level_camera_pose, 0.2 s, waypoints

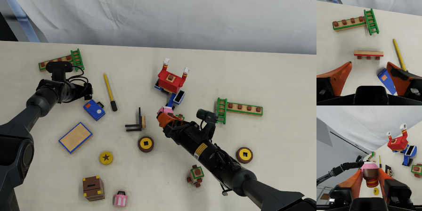R 23 786 368, -65 21 73, 54 80 25, 42. L -294 934 531, -2 88 48, 100 -1 6, 99. Camera 989, 0 89 46, 100 0 0
R506697342435521573554580525042 L427733383498588548600499506099

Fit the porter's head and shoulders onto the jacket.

R506697342435520573554580525000 L426734385497587550600500505100
